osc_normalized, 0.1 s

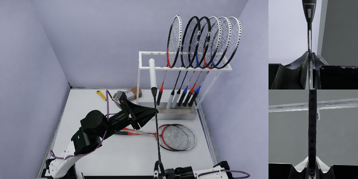R -73 -95 629, -50 25 83, 1 -95 30, 8. L 152 -71 670, 48 -84 25, 5 31 95, 7. Camera -124 -2 1129, 62 0 -78, 2 -100 2

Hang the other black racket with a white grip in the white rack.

[0.006, 0.000, 0.000, 0.004, 0.001, -0.004, 1.00, -0.001, 0.002, 0.002, 0.000, 0.000, 0.000, 0.29]
